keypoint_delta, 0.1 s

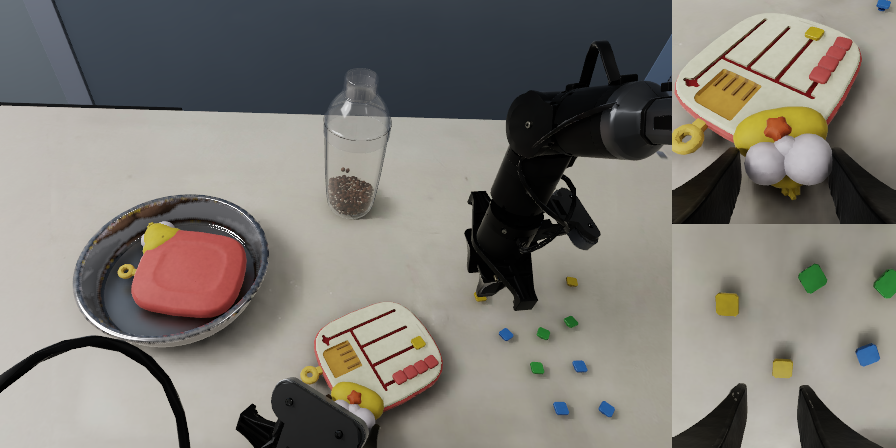R 211 469 347, -1 100 3, 12 3 -99, 28. L 32 485 170, 44 54 72, 85 0 -52, 52. Camera 509, 3 73 68, 100 -4 0

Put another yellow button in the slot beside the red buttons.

R504513497501500500502498491 L498500501468500520529500482
